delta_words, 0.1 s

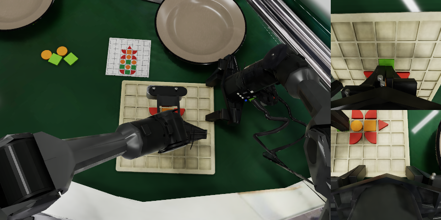R 153 844 359, -51 86 1, 3 0 100, 76. L 48 843 273, 6 95 29, -100 5 5, 0. Camera 865, 5 93 36, 100 -5 0

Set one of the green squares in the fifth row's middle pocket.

R right 2 down 16 near 9 tipnear 3 tipright 1 close 1 L down 7 near 17 cw 3 tipleft 2
